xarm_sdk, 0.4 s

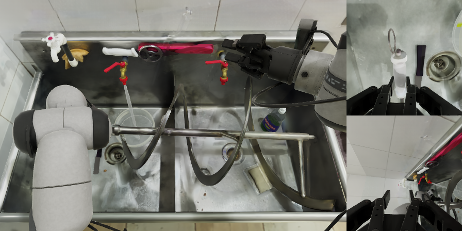R 505 -143 782, 56 79 -26, 0 -31 -95, 45. L 534 451 102, -18 1 -98, -3 -100 -1, 28. Camera 73 3 1250, 47 -1 -88, -1 -100 0
right.set_servo_cartesian([504.5, -143.4, 782.0, -105.1, -9.9, -32.7])
right.set_gripper_position(437)
left.set_servo_cartesian([533.9, 450.8, 102.2, -179.6, 10.3, -1.5])
left.set_gripper_position(266)

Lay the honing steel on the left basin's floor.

right.set_gripper_position(433)
left.set_servo_cartesian([533.0, 457.5, 52.2, -180.1, 11.7, -0.2])
left.set_gripper_position(0)
